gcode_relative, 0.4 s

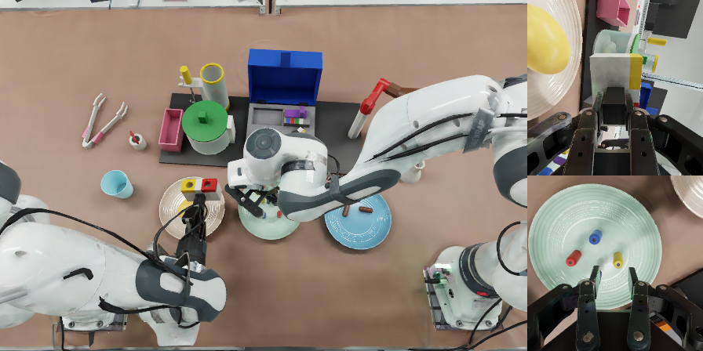R 209 34 77, 0 0 -100, 63 78 0, 35. L 165 210 139, 96 -2 -29, 29 13 95, 22. Camera -81 26 1034, 34 1 -94, 0 -100 -1

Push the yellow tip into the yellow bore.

T1 G91 G1 X-0.6 Y0.5 Z-1.5 A0.2 B-0.3 C-0.1 S35.8
T2 G91 G1 X0.0 Y0.2 Z-1.2 A6.5 B-0.3 C-1.6 S0.2
